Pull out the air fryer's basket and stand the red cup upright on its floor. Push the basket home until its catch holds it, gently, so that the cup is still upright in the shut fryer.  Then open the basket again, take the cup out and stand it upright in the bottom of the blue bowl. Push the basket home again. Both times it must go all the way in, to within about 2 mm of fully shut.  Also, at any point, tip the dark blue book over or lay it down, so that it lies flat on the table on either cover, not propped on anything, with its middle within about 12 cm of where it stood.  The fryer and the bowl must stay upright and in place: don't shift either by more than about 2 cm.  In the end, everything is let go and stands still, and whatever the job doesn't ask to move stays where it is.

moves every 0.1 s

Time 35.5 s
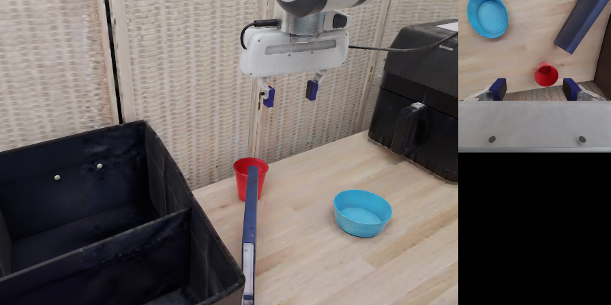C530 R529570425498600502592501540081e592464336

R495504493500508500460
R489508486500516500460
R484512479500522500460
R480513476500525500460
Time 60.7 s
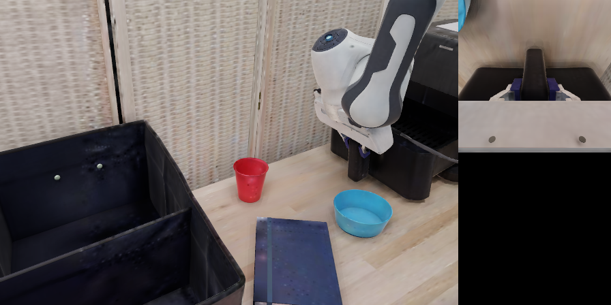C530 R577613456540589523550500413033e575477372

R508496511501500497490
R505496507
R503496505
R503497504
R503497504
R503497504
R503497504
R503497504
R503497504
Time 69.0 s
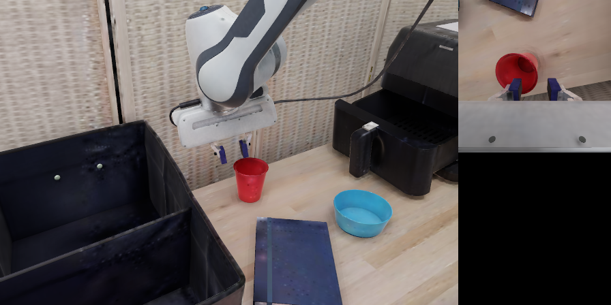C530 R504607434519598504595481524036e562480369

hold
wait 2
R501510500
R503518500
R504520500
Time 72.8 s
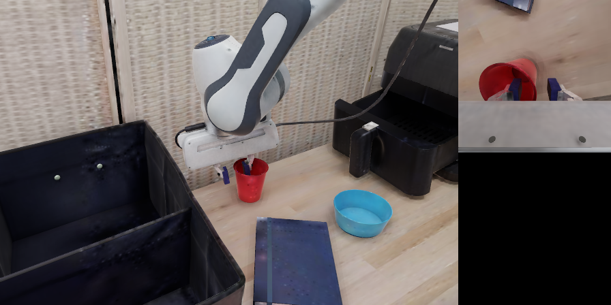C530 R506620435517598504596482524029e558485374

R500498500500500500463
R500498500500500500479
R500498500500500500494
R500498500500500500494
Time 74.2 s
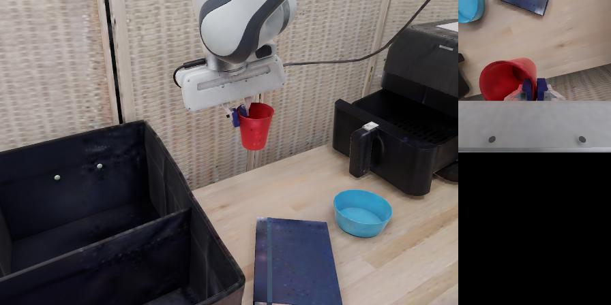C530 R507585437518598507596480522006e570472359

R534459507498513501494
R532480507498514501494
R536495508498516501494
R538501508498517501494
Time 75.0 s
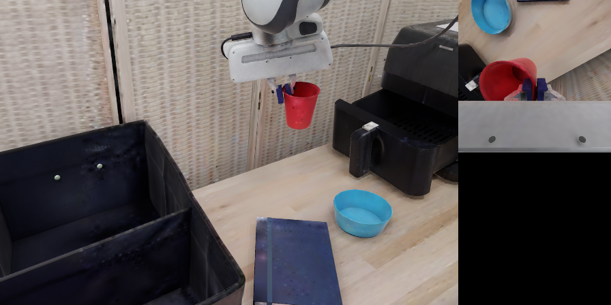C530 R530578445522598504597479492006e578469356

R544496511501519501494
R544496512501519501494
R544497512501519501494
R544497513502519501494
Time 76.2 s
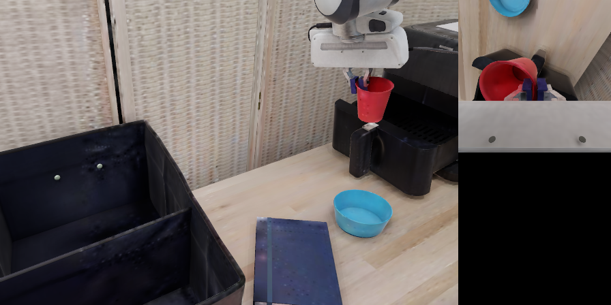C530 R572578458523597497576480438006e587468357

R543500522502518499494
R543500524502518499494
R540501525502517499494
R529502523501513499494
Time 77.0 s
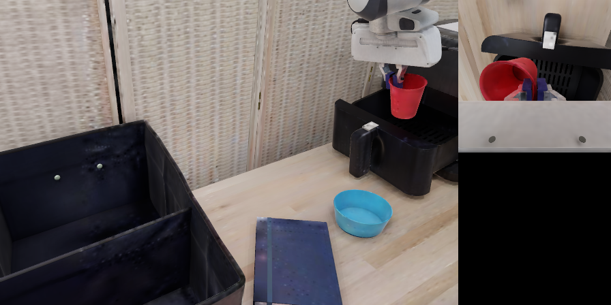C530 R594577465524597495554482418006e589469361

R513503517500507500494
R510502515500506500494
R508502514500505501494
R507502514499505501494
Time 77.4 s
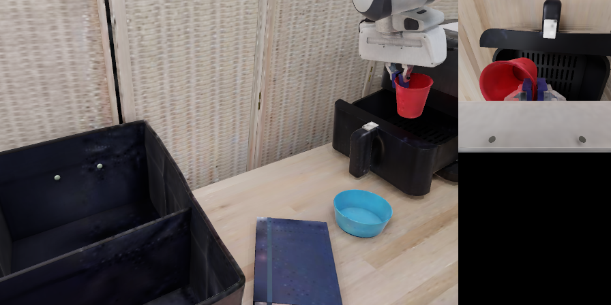C530 R598577467524597494549483415006e589470363

R508502514499505501494
R507502513499505501494
R504503512499503501494
R501502510499502502494
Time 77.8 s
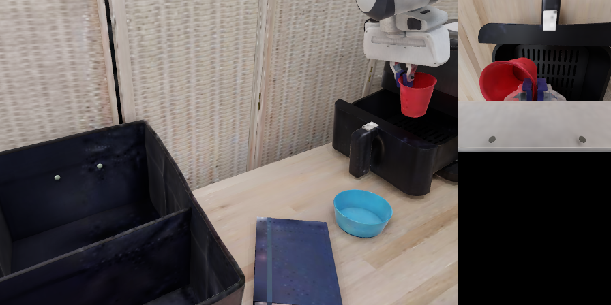C530 R601578468525597494546483413006e590470364

R499502509
R498502509
R498502509
R498502509
R498502509
R498502509
R498502509
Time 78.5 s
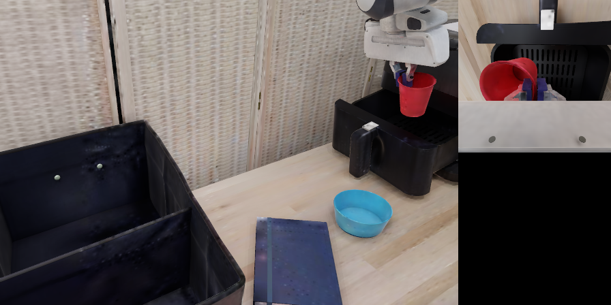C530 R601578468524597494545484412006e590471365

R499502506
R499501503
hold
hold
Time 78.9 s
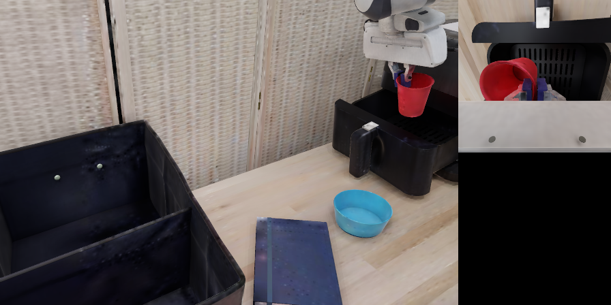C530 R601579470523597494545484412006e589472367

R499498499
R499498498
R499499498
R499499498
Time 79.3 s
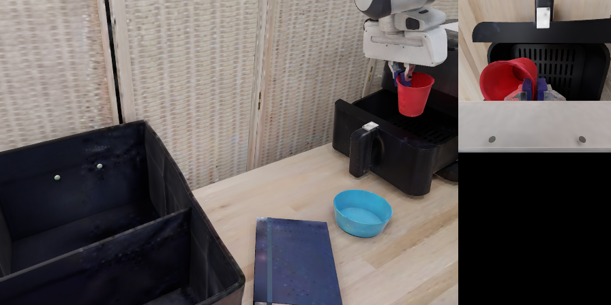C530 R601578470523597494545483412006e589472367

R499499498
R499499498
R499499498
R499499498
R501511499498500500494
R503522500497500500494
R505534502
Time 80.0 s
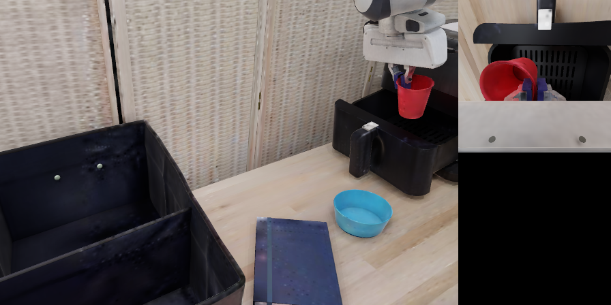C530 R601581470523597491545482413006e589472368

R507544504
R507549507
R507550508
R505538507
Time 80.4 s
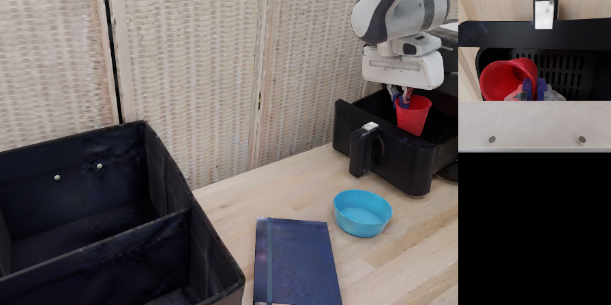C530 R603594470523597489545480413006e587476375

R504532506
R503525506
R503521506
R502517505
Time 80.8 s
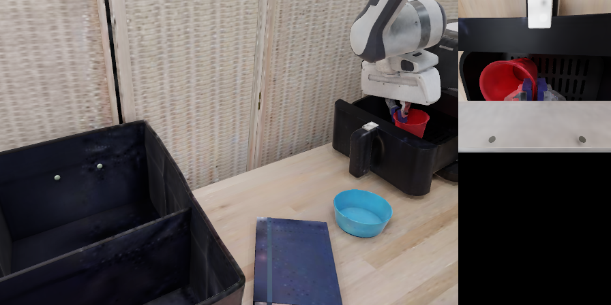C530 R604602471523597489545479413006e586479380

R502516505
R502514505
R501513505
R501509505
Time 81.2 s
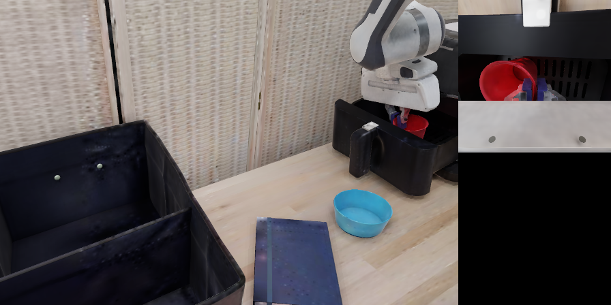C530 R605605471523597489545479413006e586481382

R501509504
R501509504
R501511504
R501510504
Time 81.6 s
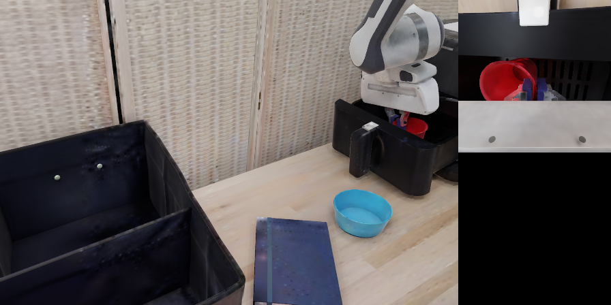C530 R605607471523597489545479413006e586482383

R501508504
R500505504
R500503504
R500502504
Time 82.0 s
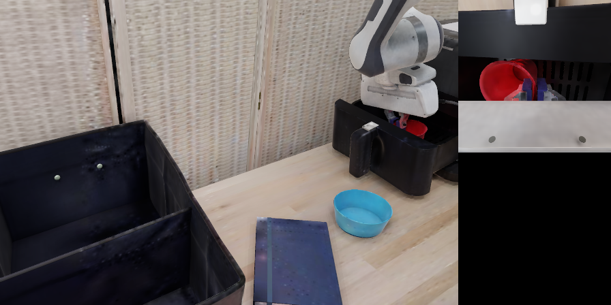C530 R605609472523597489545479413006e586483384

R500501502
hold
hold
hold
R500501499500500500540
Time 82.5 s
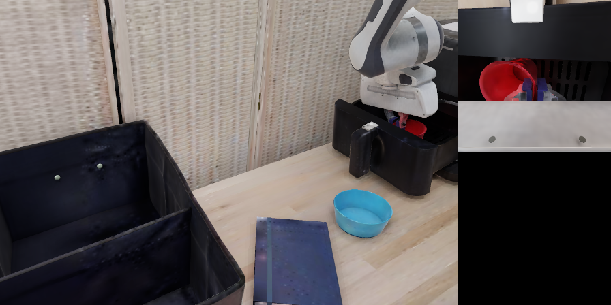C530 R605609473523597490545481413011e586483384

R500501499499500500540
R500501499499500500530
R500501499499501500510
hold
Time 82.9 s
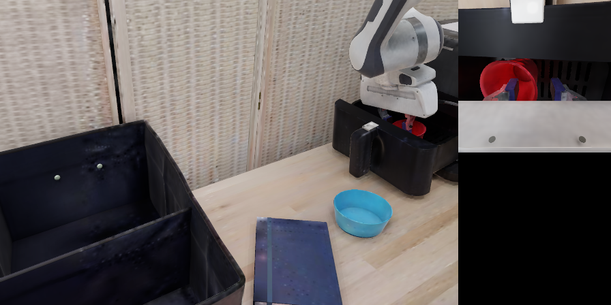C530 R605609472523597490545481413045e586483384

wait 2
R498487500
R495474500
R493457497502499498500
R490443492506499498500
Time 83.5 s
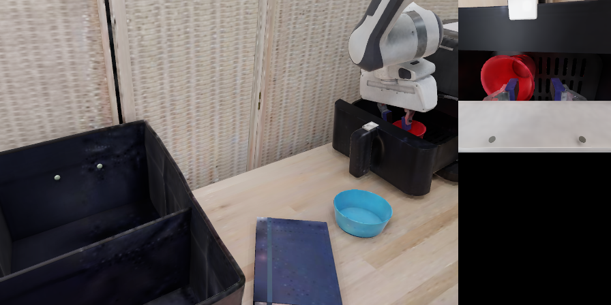C530 R604605475522597491545482413045e586482383

R479447482509498496500
R470458471510498495500
R464473462510498494500
R460488460510498495525
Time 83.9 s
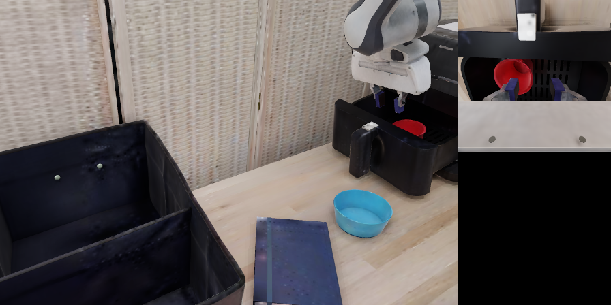C530 R595593472526596501547488412051e586475373

R460497461511498496525
R461502463511498496512
R473501470508498497500
R474504471509498496500
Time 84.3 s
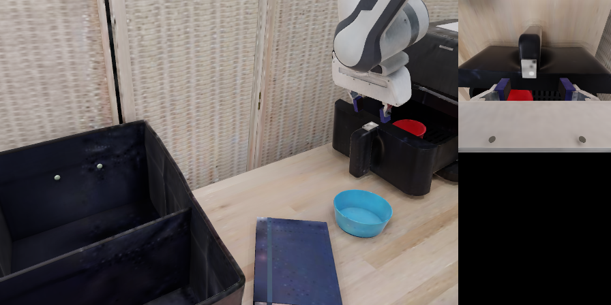C530 R583595465530595509548493413069e584472367

R473506473510498496500
R473508474511498496500
R482517478510499494500
R493522483509499492500
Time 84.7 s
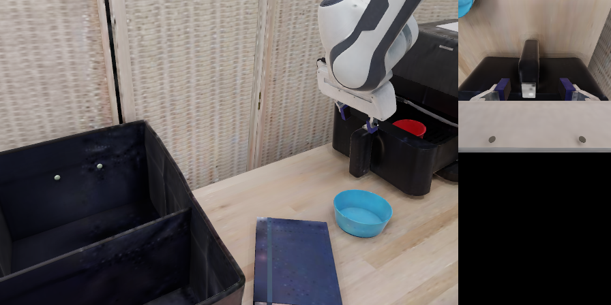C530 R576599460535592518549498413069e582472366

R501525490507500492500
R504521494505500494500
R504521498503500496500
R503518500503499497500
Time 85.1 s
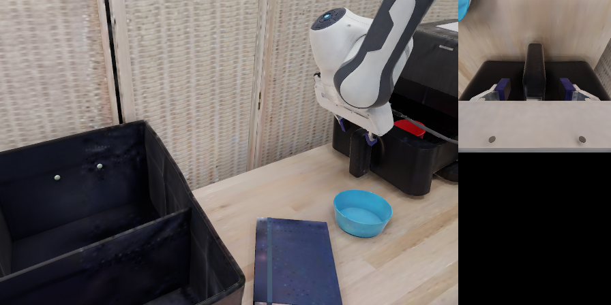C530 R576604458540589520549498413069e579474368

R503515501503499498500
R502511502504499498500e484506504
R501509502503499498500e483506503
R500509502503499498500
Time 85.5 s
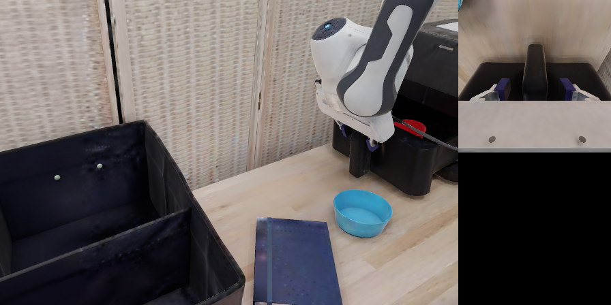C530 R578608458541589522549498413069e577476371

R498510500
R499511500
R501511501
R501508501e485506501
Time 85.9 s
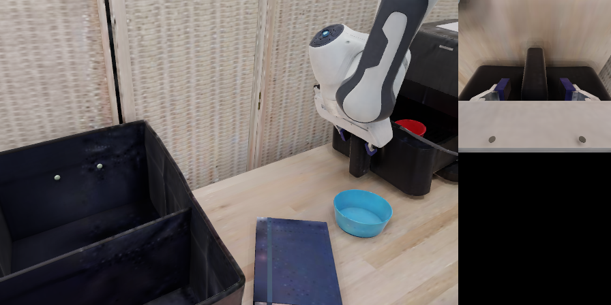C530 R578611459542588522549498413069e574477372

R500504501e486504499
R499502500
R497501498
R497500498
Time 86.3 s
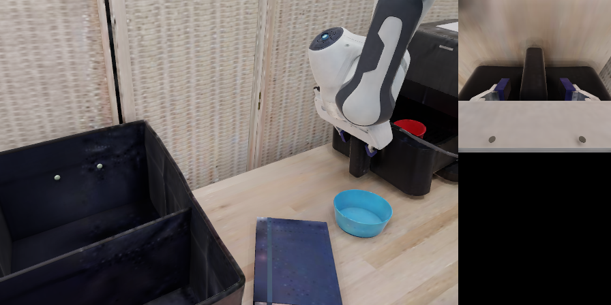C530 R578612459542588523549499413069e571478372

R499500498
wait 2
R498500498
R498500498
R498501498
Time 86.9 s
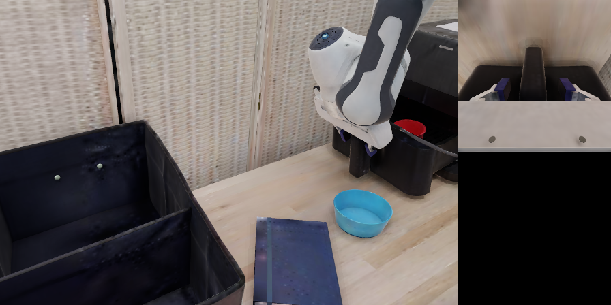C530 R578612459542588523549499413069e571478372

R499501498
R499501498
R499501498
R499501498500500501460
R499501498500500501460
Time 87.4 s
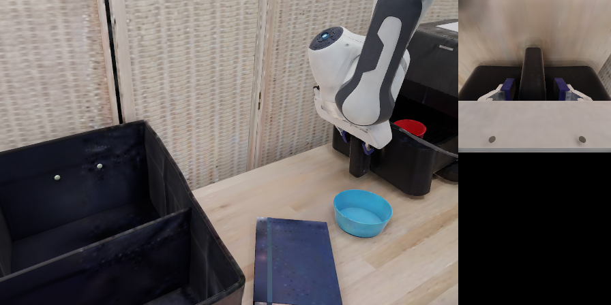C530 R578612459542588523549499413045e571478372

R500501497500500500460
R500501497500500500464
R500501498500500500467
R500501498500500500467
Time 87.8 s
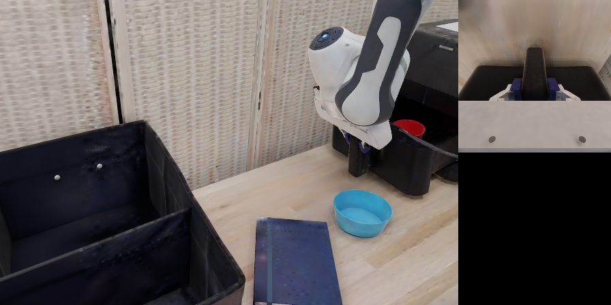C530 R578612459542588523549500413033e571478372

R500501498500500500467
R501490498498499504490
R501480498496498508490
R503469498494496511490
R504461497492495512490
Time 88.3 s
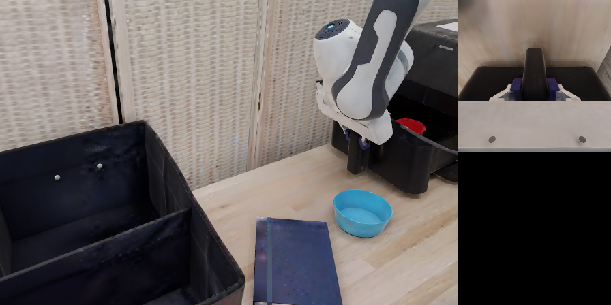C530 R578610460536591520548500412033e573477371

R507464497493494510490
R508468497495495507490
R510475499498496504490
R512480502499497502490
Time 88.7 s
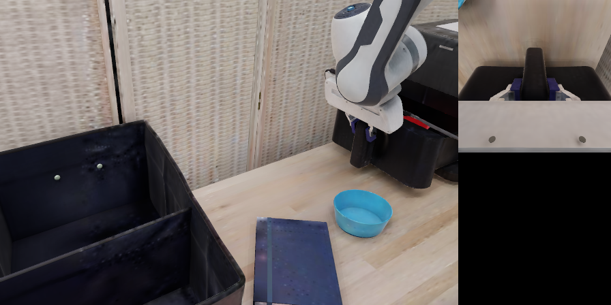C530 R581605461529594516550500413033e578475369

R516482506499497501490
R519484508
R522485511
R524487513
